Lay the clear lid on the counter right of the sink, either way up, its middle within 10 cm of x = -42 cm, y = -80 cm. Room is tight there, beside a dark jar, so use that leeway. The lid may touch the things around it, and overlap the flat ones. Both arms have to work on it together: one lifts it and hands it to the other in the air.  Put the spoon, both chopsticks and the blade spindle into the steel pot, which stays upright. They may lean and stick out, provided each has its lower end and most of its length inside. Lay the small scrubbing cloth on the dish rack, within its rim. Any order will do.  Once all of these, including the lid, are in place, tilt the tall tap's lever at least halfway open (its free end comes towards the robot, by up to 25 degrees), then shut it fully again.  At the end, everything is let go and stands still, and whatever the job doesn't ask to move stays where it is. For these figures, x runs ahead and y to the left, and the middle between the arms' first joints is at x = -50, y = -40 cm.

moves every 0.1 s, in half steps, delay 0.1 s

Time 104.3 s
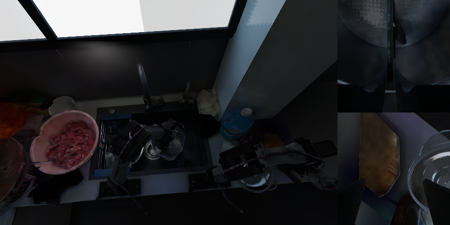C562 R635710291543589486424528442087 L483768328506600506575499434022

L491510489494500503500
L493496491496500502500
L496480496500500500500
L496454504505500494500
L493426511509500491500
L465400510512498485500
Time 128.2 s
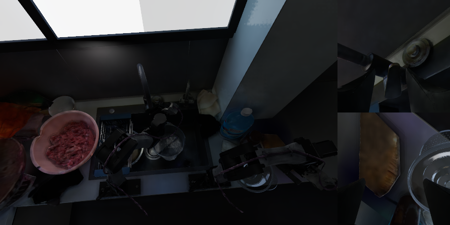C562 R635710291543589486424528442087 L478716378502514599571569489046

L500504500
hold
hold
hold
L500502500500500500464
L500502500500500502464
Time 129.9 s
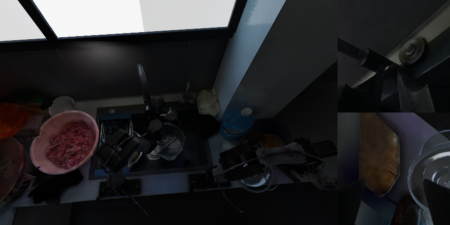C562 R635710291543589486424528442087 L478718374510509599571569487021

L480512478498494502490
L482510480498494502490
L482510482498494502490
L482510482498492502490
L482510482498492502490
L482510482498492502490
L482510482498492502490
L482510482498492502490
L482510482498492502490
L484508484496492502490
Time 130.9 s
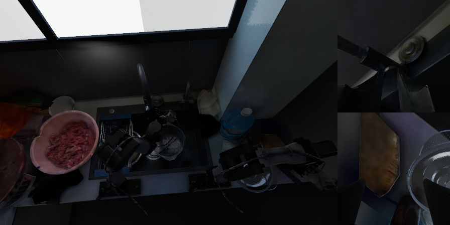C562 R635710291543589486424528442087 L477719372511508599571570487021

L485506488498494502490
L487502493
L489502493
L488502495
L488502495
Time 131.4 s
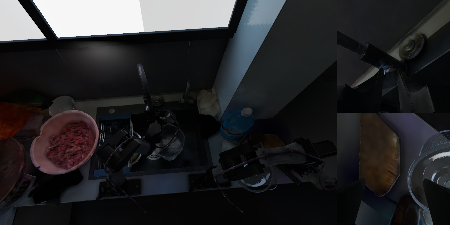C562 R635710291543589486424528442087 L477720371510508599570570487021

L490500495
L490500495
L490500495
L490500495
L490500495
L490500497
L492498497
L494498499
L494496499
L494496501
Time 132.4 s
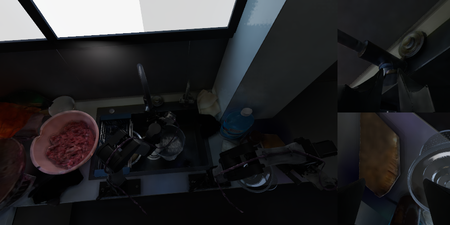C562 R635710291543589486424528442087 L476720370510509599570570487021

L496496502
L496496500
L496496500
L496496500
L496496500
L496496502
L494496501
L499494508498496500490
L503490514496494500490
L505484525494492497490
L511480533496492498490
L514476542496492496490
L515476550498494496490
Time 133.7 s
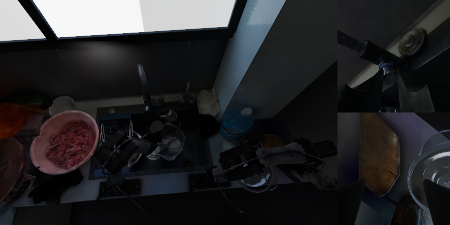C562 R635710291543589486424528442087 L477720371505514599570571487021

L513476552499496494490
L511478551499496494490
L509480551501498494490
L507482549501498494490
L506486543
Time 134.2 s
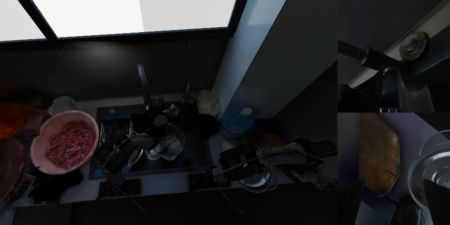C562 R635710291543589486424528442087 L478718375501518598570570487021

L504488537
L503488532
L503490532
L503490532
L503490532
L503488532
L503490532
L501492524
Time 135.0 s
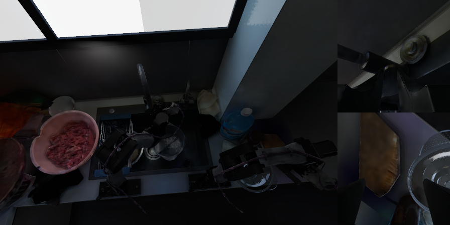C562 R635710291543589486424528442087 L479717377500518598571569487021

L502492522
L500494520
L500494520
L500494520
L500494520
L500494520
L500494520
L500494520
L500494518
L500494518
L500494518
L500494518502502500540
L500494520502502500540
L506496515502504500527
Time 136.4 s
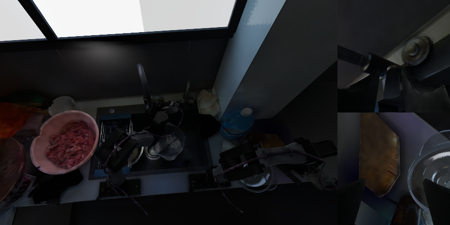C562 R635710291543589486424528442087 L477717379498517598571569489045

L522498504500508498500
L527498495498508498500
L528498485496506498500
L529494469492502497500
L529486455492500495500
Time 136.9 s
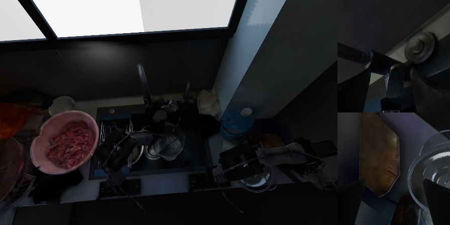C562 R635710291543589486424528442087 L475719379496521598570571488059

L531468439495498491500
L525456430497494490500
L518460427497492492500
L509466431499490492500
L506472444501492492500
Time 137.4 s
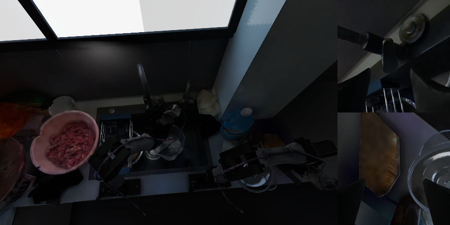C562 R635710291543589486424528442087 L477717367491530595568572484059

L505476456503494492500
L505484470503498492500
L508490479503500494500
L510494485501504494500
L512496485500504496500
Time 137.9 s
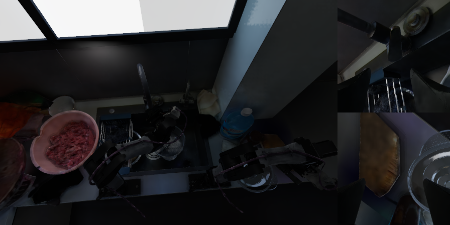C562 R635710291543589486424528442087 L476714362486530594569571488059

L513494487500506496500
L513494487500506496500
L515494488500506496500
L515494488500506496500
L515494488503506494500
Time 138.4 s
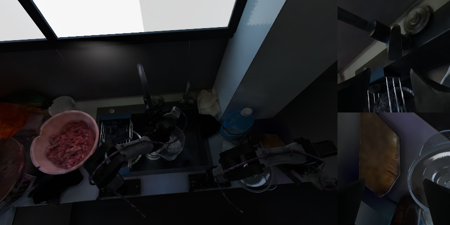C562 R635710291543589486424528442087 L476715362485530594569571488059

L515492488503506494500
L515494488500506496500
L515494488500508496500
L515494488501508494500
L515494488501508494500
L515494488500508496500
L515494488500508496500
L515494488500508496500
L515494488500508496500
L515494488500508496500
L515494488500508496500
L513498489500506496500
L509504493
L506508497
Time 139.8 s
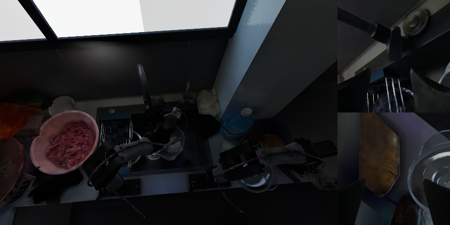C562 R635710291543589486424528442087 L477713361487529595570570488059

done
